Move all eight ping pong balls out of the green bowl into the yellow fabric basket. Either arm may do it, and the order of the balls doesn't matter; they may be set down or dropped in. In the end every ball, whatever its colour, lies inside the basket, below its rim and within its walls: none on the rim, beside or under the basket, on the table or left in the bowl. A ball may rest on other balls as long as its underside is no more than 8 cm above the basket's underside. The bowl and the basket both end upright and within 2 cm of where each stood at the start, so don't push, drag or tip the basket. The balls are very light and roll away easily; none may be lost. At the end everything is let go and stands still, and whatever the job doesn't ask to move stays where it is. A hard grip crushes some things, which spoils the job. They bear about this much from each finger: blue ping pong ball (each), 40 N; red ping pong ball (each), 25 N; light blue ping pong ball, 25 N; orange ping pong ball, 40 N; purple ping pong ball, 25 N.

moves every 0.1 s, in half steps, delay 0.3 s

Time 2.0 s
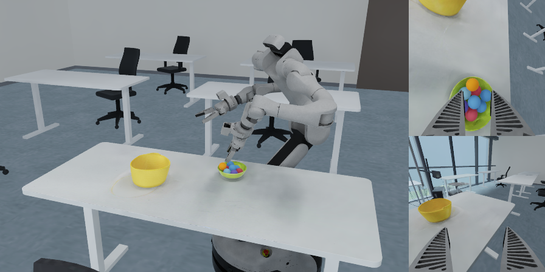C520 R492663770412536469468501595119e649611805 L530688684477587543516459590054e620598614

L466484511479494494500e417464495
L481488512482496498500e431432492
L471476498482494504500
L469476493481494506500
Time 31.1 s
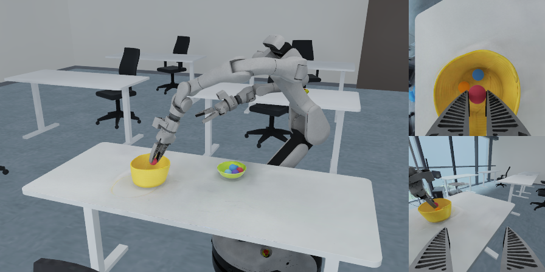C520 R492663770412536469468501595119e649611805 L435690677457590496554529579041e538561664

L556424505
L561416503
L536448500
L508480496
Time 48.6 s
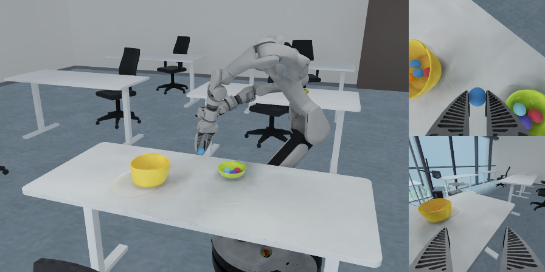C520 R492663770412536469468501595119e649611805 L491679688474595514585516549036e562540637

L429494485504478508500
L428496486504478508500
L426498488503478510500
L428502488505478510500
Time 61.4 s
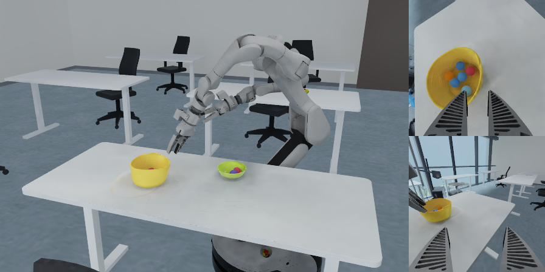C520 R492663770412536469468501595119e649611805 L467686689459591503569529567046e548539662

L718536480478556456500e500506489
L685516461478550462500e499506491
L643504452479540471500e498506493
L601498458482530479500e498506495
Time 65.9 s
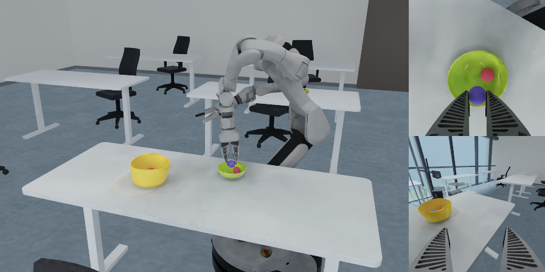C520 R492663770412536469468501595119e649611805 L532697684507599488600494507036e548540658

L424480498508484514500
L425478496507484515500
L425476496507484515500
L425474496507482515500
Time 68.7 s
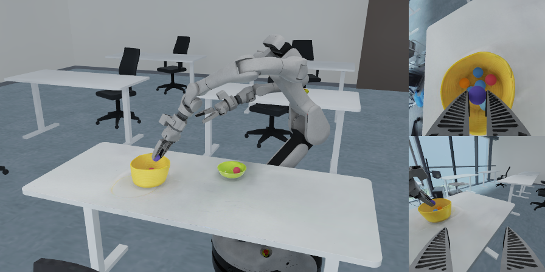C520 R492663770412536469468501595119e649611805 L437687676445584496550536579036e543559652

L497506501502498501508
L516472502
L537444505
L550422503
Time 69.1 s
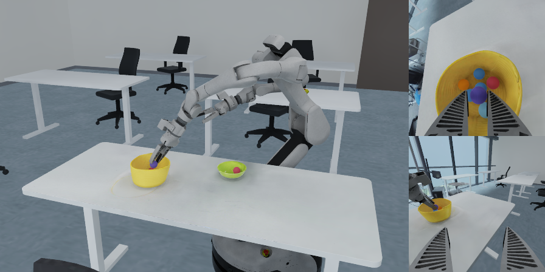C520 R492663770412536469468501595119e649611805 L436690677444583495546536581045e543561651

L559416502
L535446498
L507480494
L498498495
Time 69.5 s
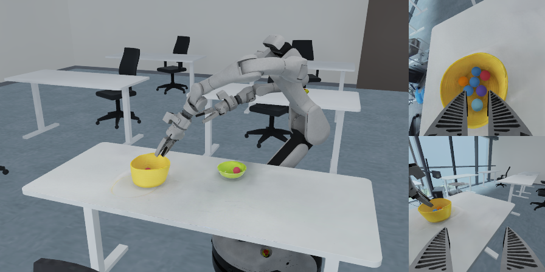C520 R492663770412536469468501595119e649611805 L446678679445583496546535581045e547556647

hold
hold
hold
hold
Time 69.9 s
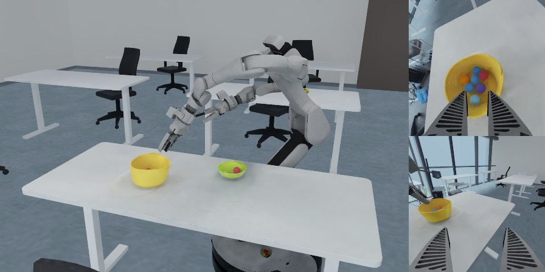C520 R492663770412536469468501595119e649611805 L447675679444583496546536581045e551552643

L522514491502498494500e505500493
L587548477508492479500e517498476
L674586468517482459500e533498457
L742596478524474445500e549498443
L784580504531470439500e560500437
L792550539535470438500e566502437
L765514568538472444500e566504443
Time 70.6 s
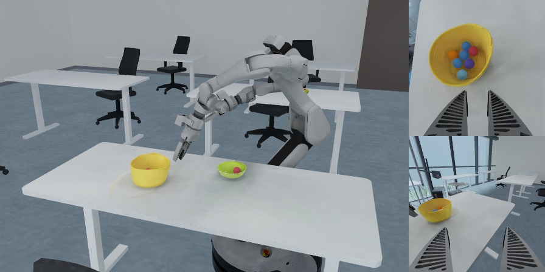C520 R492663770412536469468501595119e649611805 L488694674474597502540509591045e558552635

L707488574534478455500e554506456
L625482554521486472500e536504473
L546488525508494490500e515502488
L509498505
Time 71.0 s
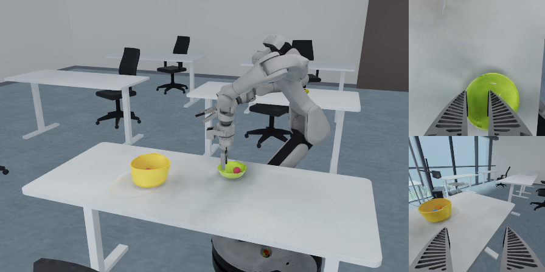C520 R492663770412536469468501595119e649611805 L535698685507597522522477595045e566553627

hold
hold
hold
L502516507
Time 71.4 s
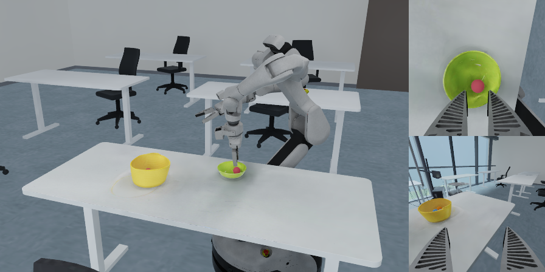C520 R492663770412536469468501595119e649611805 L541696688511596525518473594045e569554624

L505530510
L510548514
L511556517
L508548514
L505536510
L503528510
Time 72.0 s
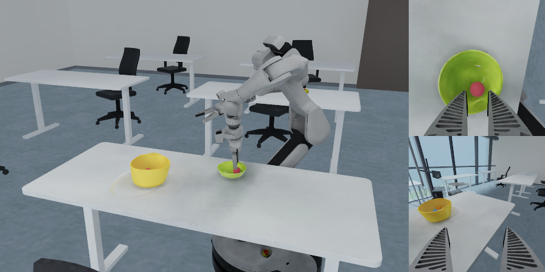C520 R492663770412536469468501595119e649611805 L542704690511596526518473594045e567558625

L501522509
L499514504502500501495
L497510503502500501495
L497506501500500500495
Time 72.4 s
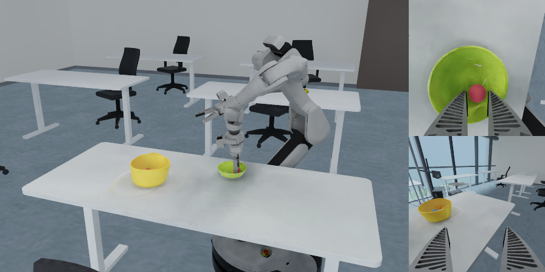C520 R492663770412536469468501595119e649611805 L543710692511596525518473595045e564562626

L497504501500500500495
L497502501500500500495
L497502501500500500495
L496494499500500500495
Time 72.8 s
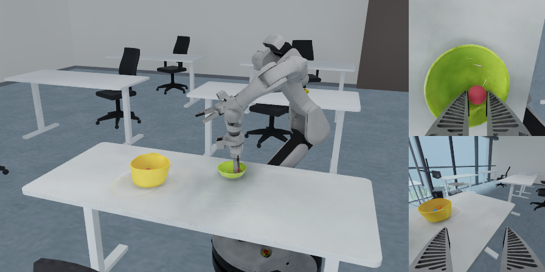C520 R492663770412536469468501595119e649611805 L543711692511596526518472594037e563563626

L497488497
L493464489500500500508
L492442486
L488438487
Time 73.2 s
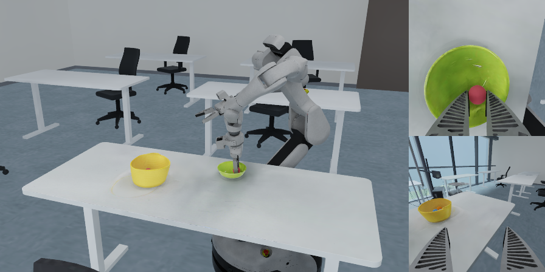C520 R492663770412536469468501595119e649611805 L543710692511596526518472594036e564562626

L485442488
L490464492
L495486496
hold
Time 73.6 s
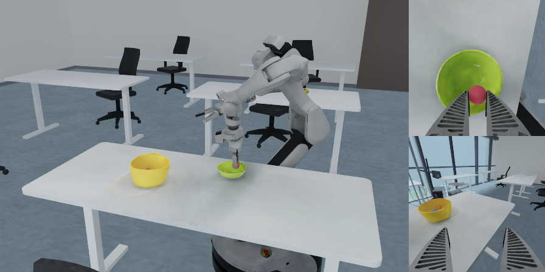C520 R492663770412536469468501595119e649611805 L541699690512596526518472594036e567556625

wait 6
L482500498499498504500
L462498494497496508500
L441494493497494509500
L429492491496492511500
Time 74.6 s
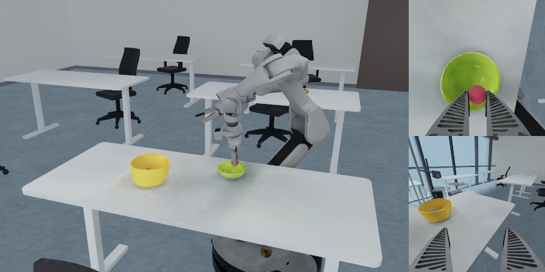C520 R492663770412536469468501595119e649611805 L540697689511596526518473594036e568554625

L426488488495492513500
L428486488495492513500
L427484490495492513500
L427482490496492511500
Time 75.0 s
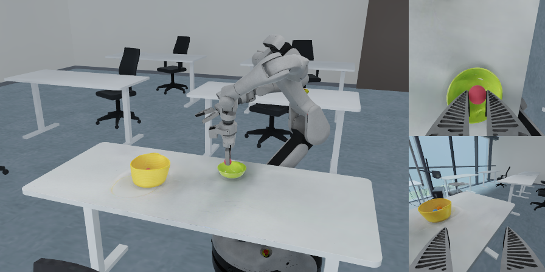C520 R492663770412536469468501595119e649611805 L528696688503597524516476596036e567553627

L428480488496494511500
L428480488495494513500
L429480489495492513500
L429480489495492513500
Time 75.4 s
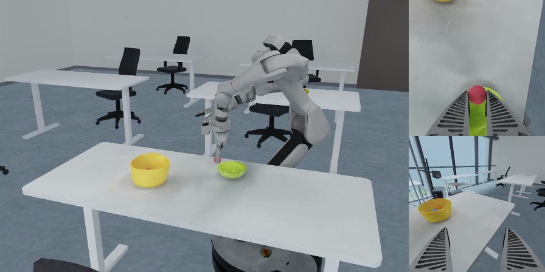C520 R492663770412536469468501595119e649611805 L514692686494598521513480597036e565551628

L427480490495492513500
L427480490495492513500
L429482489495492513500
L429482489496492511500
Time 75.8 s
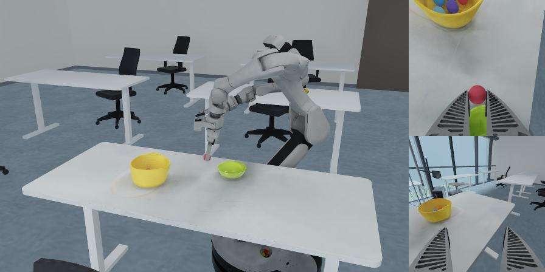C520 R492663770412536469468501595119e649611805 L501688685484597517510484598036e564549631

L429482491496492511500
L429486491496494511500
L433488492496494511500
L431488492495492513500
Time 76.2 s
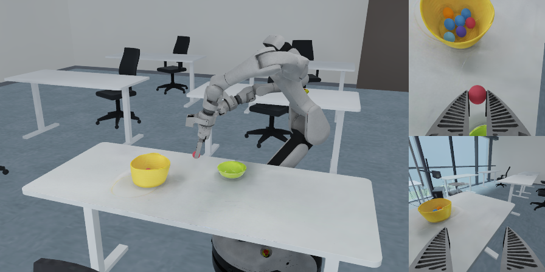C520 R492663770412536469468501595119e649611805 L486683683475596513506488599036e561548633

L429492491495492513500
L429494491496492511500
L429496489496494511500
L429498489496494511500
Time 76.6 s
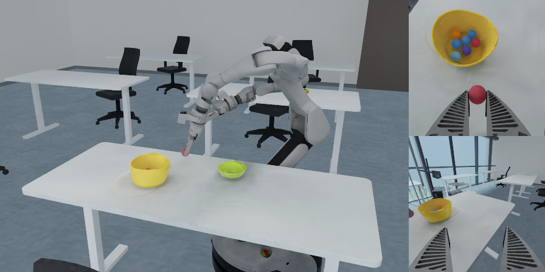C520 R492663770412536469468501595119e649611805 L473680682467594509502491600036e558548637

L429504491496494511500
L428508493495494513500
L432514494497492514500
L433520492498492512500
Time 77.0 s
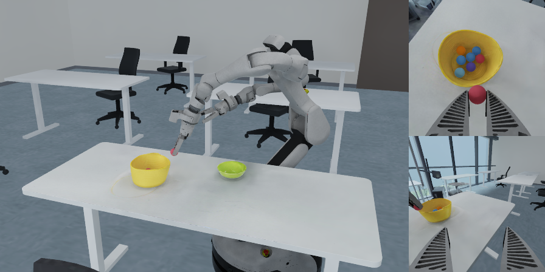C520 R492663770412536469468501595119e649611805 L457679679458591504498494600036e552551641

L435530491496494511500
L438536494496494511500
L452542497497494509500
L460544498497494509500
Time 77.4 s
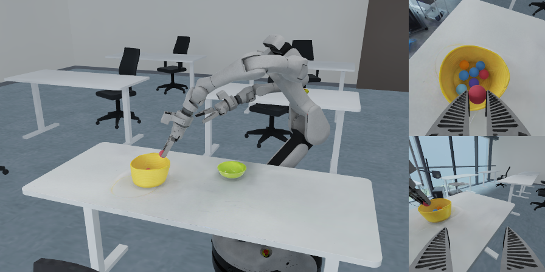C520 R492663770412536469468501595119e649611805 L445682677451587500494496600036e548556645

L472536500497496508500
L484532498498498506500
L491518497499498504514
L497508497500500500508
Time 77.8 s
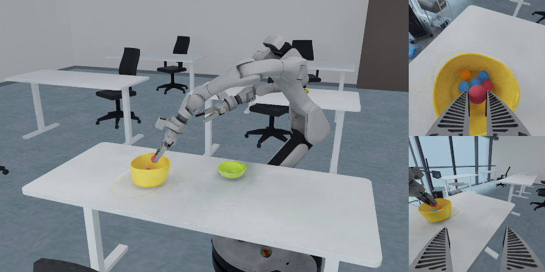C520 R492663770412536469468501595119e649611805 L437689677446584497490497599036e544562649

L517474500
L539446504
L551422506
L556412505
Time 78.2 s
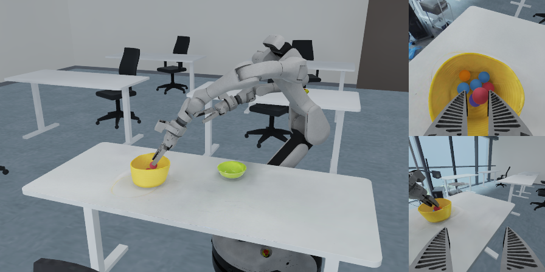C520 R492663770412536469468501595119e649611805 L439688677446584496490498600045e545561647

L532444501
L503476497
L497496497
hold
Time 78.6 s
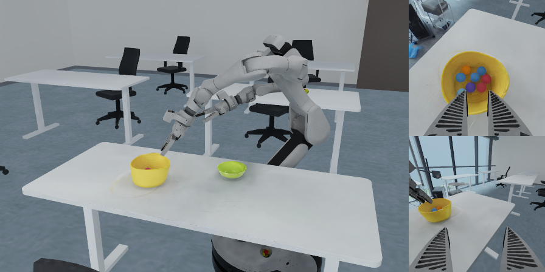C520 R492663770412536469468501595119e649611805 L448676679445584497491498600045e550554642

hold
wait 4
L517482500500500500540
L533464502500500500540
L540450502500500500540
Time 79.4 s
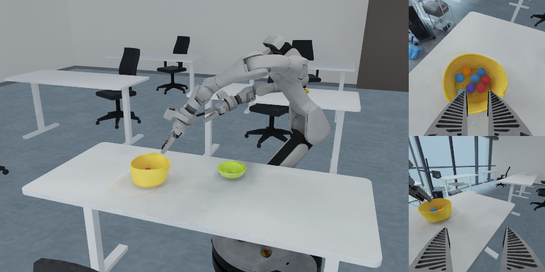C520 R492663770412536469468501595119e649611805 L447676678445583496490498599045e552552641

L540444500500500500539
L538444501500500500527
L537446503500502500510
L523468502
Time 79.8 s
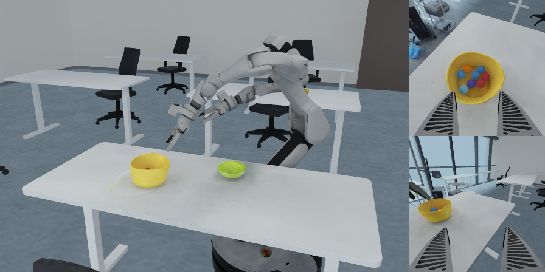C520 R492663770412536469468501595119e649611805 L456668679446584496490498599109e557547638

L506486500e508482503
Le499488508
L497496503
hold
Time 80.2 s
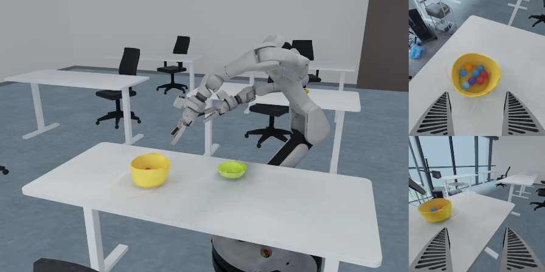C520 R492663770412536469468501595119e649611805 L461661678446584496490498600118e562543635

hold
hold
hold
hold
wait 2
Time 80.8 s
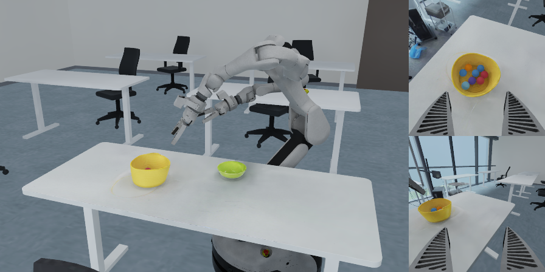C520 R492663770412536469468501595119e649611805 L460661679446584497491498600118e562542636

hold
hold
hold
hold
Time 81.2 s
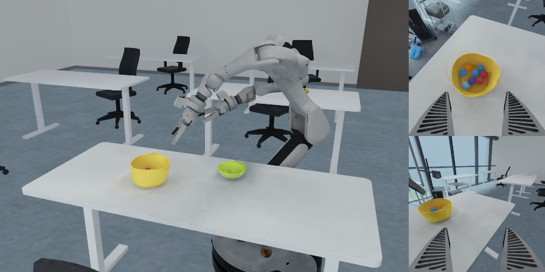C520 R492663770412536469468501595119e649611805 L460661679446584497491498600118e562542636

hold
hold
hold
hold
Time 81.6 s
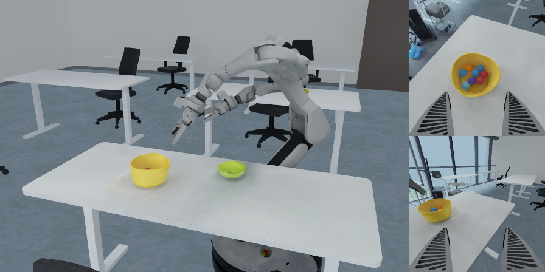C520 R492663770412536469468501595119e649611805 L460661679446584497491498600118e562542636

done
